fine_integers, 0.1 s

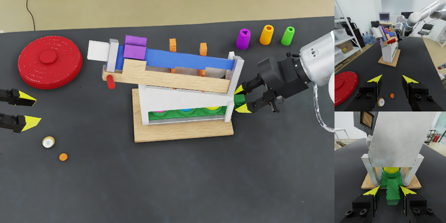R 686 -151 36, -2 75 -66, 100 3 0, 38. L 579 308 214, 21 -71 -67, -95 -30 2, 43. Camera 182 68 842, 52 -3 -85, -7 -100 0
68597,-15103,3597,-16853,-17321,-7641,3830,57923,30845,21362,20164,-14661,8833,4299

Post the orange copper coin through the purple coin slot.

68336,-18863,6685,-16959,-17196,-7865,3840,58032,30358,17420,22044,-15037,7031,4130
